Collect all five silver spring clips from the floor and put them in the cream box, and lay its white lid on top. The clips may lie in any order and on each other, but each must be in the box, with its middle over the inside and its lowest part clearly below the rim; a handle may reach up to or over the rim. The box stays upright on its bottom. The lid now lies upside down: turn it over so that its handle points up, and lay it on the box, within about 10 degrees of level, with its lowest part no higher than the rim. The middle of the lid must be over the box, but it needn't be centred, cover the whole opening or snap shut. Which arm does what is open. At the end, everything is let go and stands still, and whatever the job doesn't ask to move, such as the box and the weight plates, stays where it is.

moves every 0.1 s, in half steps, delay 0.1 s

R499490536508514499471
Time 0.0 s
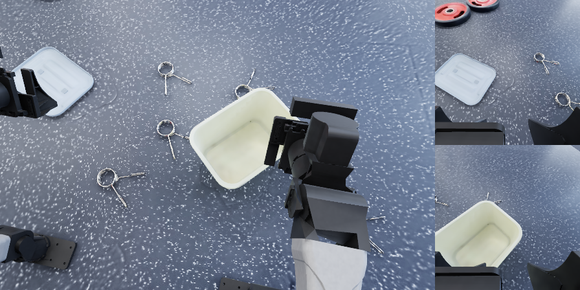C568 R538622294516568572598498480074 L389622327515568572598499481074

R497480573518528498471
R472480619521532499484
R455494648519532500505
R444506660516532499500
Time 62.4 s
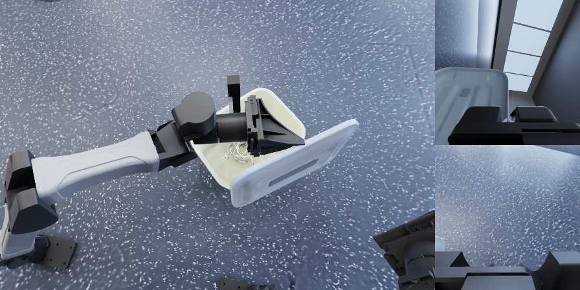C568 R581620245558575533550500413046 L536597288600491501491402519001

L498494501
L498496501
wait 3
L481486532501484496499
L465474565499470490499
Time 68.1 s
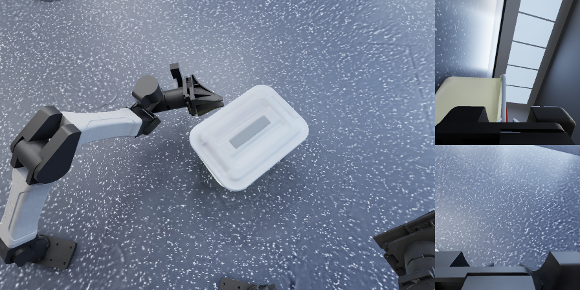C568 R581620245558575533549500413046 L498637336599493515491402517019

L409452537532496519500
L441446511525500511500
L463454496517500507500
L484478491509502503500
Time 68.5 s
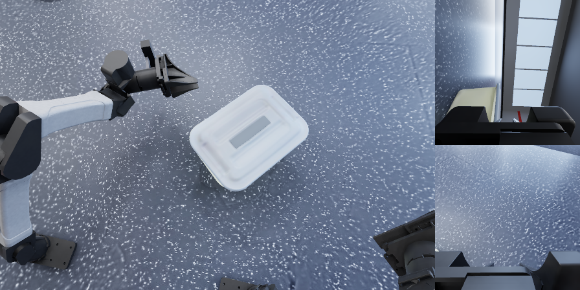C568 R581620245558575533549500413046 L483630345598499518498400502019

L491500492
L496508495
L497506497
L497502499
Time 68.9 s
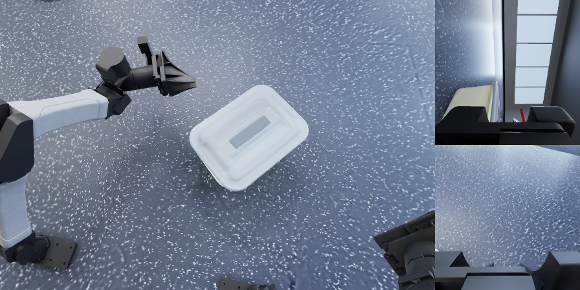C568 R581620245558575533549500413046 L482628344599499517499400500019

hold
hold
hold
L498494501
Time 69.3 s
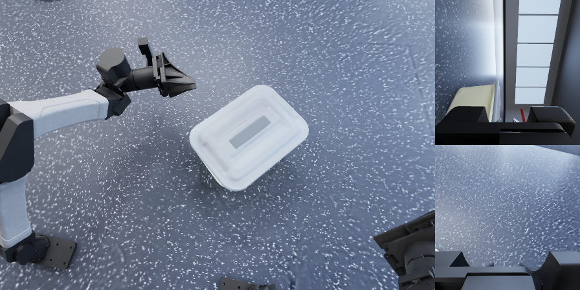C568 R581620245558575533549500413046 L482629343599500517500400500019

L498492501
L498492501
L500492500
L501496502
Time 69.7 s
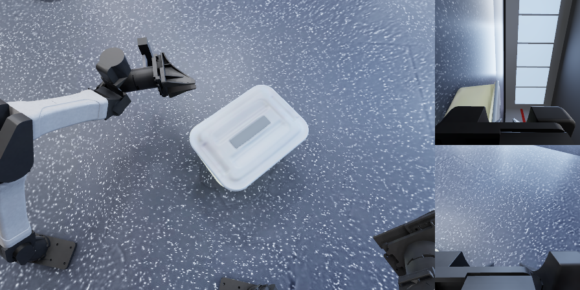C568 R581620245558575533549500413046 L482629343599500517500400500019

hold
hold
hold
hold
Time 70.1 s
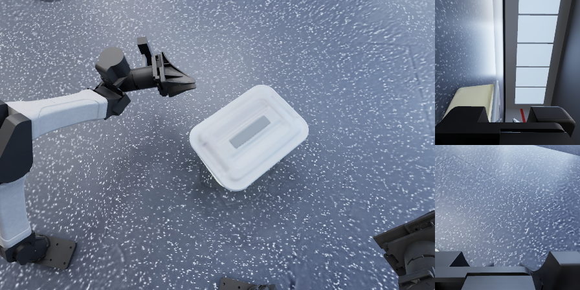C568 R581620245558575533549500413046 L482628343599500517500400500019

hold
hold
hold
hold
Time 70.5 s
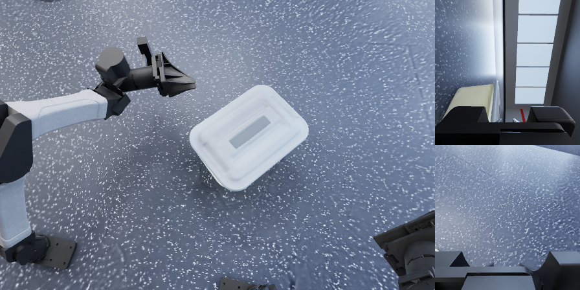C568 R581620245558575533549500413046 L482628343599500517500400500019

hold
hold
hold
hold
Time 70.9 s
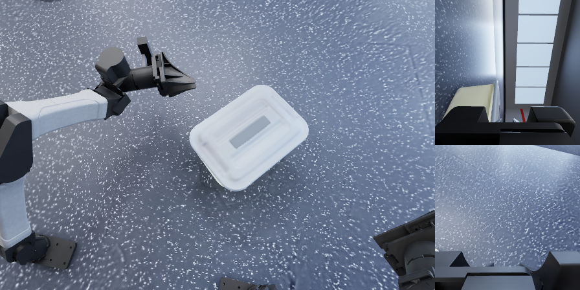C568 R581620245558575533549500413046 L482628343599500517500400500019

done
